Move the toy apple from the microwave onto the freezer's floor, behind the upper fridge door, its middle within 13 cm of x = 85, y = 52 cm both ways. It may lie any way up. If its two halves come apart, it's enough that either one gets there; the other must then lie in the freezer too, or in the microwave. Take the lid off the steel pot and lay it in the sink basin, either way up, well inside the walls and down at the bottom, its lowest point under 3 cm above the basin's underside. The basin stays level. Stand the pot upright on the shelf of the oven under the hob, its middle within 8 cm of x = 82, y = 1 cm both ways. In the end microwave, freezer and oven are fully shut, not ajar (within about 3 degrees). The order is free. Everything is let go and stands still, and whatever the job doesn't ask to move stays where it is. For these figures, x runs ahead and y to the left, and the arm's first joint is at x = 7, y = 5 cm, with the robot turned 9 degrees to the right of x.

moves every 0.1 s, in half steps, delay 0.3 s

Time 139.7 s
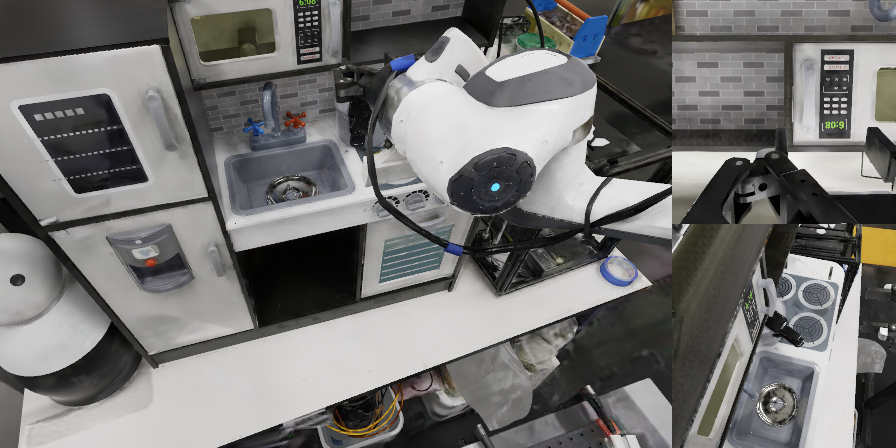C550 R506579393474521594404500473060e616552266

done
